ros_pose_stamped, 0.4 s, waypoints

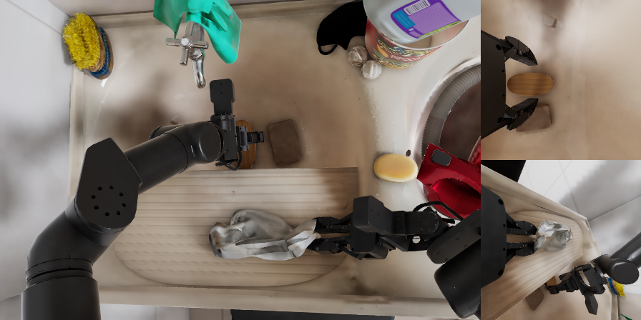R 234 8 -15, -10 84 -53, 94 -9 -32, 13. L 460 183 -206, 16 3 -99, 9 -100 -1, 86. Camera 299 -1 850, 10 17 -98, 2 -99 -16
right_pose: {position: {x: 0.2341, y: 0.0079, z: -0.0151}, orientation: {x: -0.694, y: -0.532, z: -0.247, w: 0.418}}
right_gripper: {position: 0.0130}
left_pose: {position: {x: 0.4598, y: 0.1825, z: -0.2055}, orientation: {x: -0.996, y: -0.044, z: -0.080, w: 0.011}}
left_gripper: {position: 0.0859}

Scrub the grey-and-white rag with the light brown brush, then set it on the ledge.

right_pose: {position: {x: 0.2341, y: 0.0079, z: -0.0150}, orientation: {x: -0.694, y: -0.532, z: -0.247, w: 0.418}}
right_gripper: {position: 0.0042}
left_pose: {position: {x: 0.4578, y: 0.1791, z: -0.2160}, orientation: {x: -0.996, y: -0.043, z: -0.080, w: 0.009}}
left_gripper: {position: 0.0861}
